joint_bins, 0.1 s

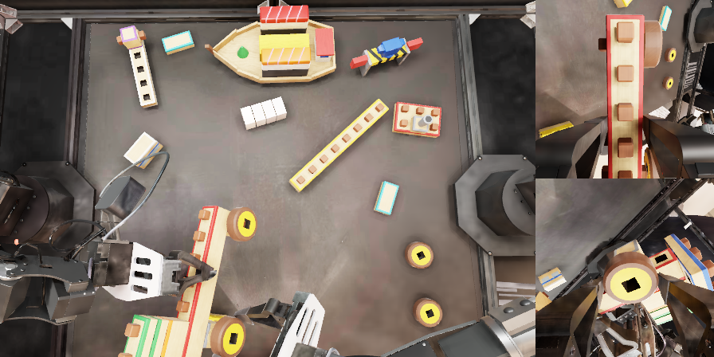R joints 28 12 0 -36 36 -88, -184 65 228, 0 76 -65, -73 44 53, 51. L joints -24 -22 36 25 41 -126, -97 117 215, -3 -66 -75, 1 -75 66, 31. Camera -29 15 697, 13 0 -99, -1 -100 0

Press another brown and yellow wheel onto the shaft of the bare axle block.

128 128 128 128 128 128 44 128 128 128 128 128 128 0
